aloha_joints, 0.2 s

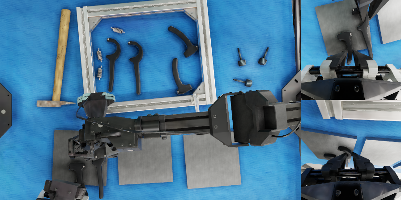R joints 5 57 -46 21 74 84, -118 122 28, -35 7 -93, 9 -99 -10, 15. L joints -49 21 20 21 64 -137, -213 191 27, 39 -9 -92, -23 -97 0, 16. Camera 1 -3 836, 2 -1 -100, -2 -100 1
[-0.850, 0.372, 0.356, 0.370, 1.110, -2.391, 0.25, 0.083, 1.000, -0.811, 0.362, 1.296, 1.464, 0.24]

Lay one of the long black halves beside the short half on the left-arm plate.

[-0.845, 0.372, 0.357, 0.372, 1.111, -2.389, 0.00, 0.086, 0.992, -0.824, 0.366, 1.292, 1.471, 0.00]
